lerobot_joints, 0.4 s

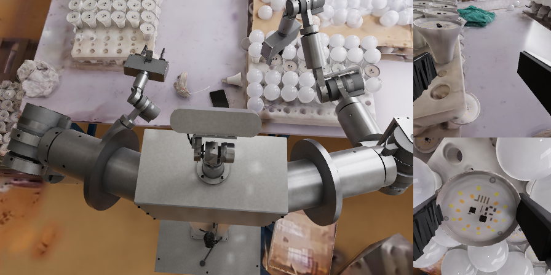R joints 158 -81 -108 -56 16 124 -21, 567 -229 192, 0 1 -100, 71 -71 -1, 61. L joints 79 89 -63 -96 45 54 -41, 581 283 185, 94 -10 -32, -12 -99 -6, 70. Camera -249 4 1370, 35 2 -94, 6 -100 0
{"right_j1.pos": 157.7, "right_j2.pos": -81.0, "right_j3.pos": -107.6, "right_j4.pos": -56.5, "right_j5.pos": 15.8, "right_j6.pos": 123.8, "right_j7.pos": -20.9, "right_grip.pos": 63, "left_j1.pos": 78.9, "left_j2.pos": 89.4, "left_j3.pos": -63.3, "left_j4.pos": -96.4, "left_j5.pos": 45.3, "left_j6.pos": 54.2, "left_j7.pos": -40.6, "left_grip.pos": 73}

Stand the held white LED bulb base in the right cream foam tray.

{"right_j1.pos": 155.7, "right_j2.pos": -81.3, "right_j3.pos": -104.7, "right_j4.pos": -57.5, "right_j5.pos": 12.3, "right_j6.pos": 123.5, "right_j7.pos": -23.2, "right_grip.pos": 58, "left_j1.pos": 78.3, "left_j2.pos": 89.7, "left_j3.pos": -68.2, "left_j4.pos": -95.2, "left_j5.pos": 46.1, "left_j6.pos": 55.0, "left_j7.pos": -44.5, "left_grip.pos": 73}
